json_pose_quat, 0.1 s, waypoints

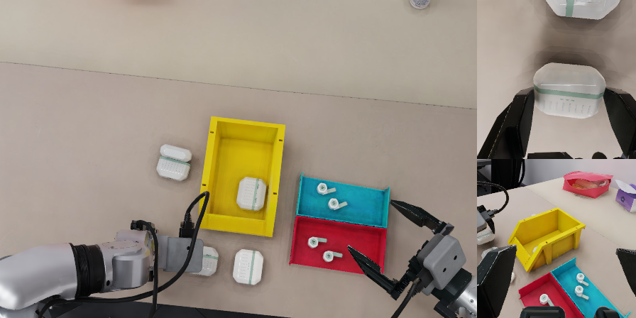R 281 -145 200, 55 81 -22, 82 -57 -1, 81. L 224 174 26, 13 0 -99, -99 -8 -13, 55. Camera 107 15 1005, 29 4 -96, 15 -99 0
{"right": {"position": [0.281, -0.145, 0.200], "rotation": [0.294, -0.691, -0.362, -0.552], "gripper": 0.081}, "left": {"position": [0.224, 0.174, 0.026], "rotation": [0.044, -0.734, 0.676, -0.048], "gripper": 0.055}}

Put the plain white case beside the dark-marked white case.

{"right": {"position": [0.282, -0.146, 0.200], "rotation": [0.291, -0.689, -0.365, -0.555], "gripper": 0.082}, "left": {"position": [0.222, 0.174, 0.013], "rotation": [0.041, -0.734, 0.677, -0.045], "gripper": 0.048}}
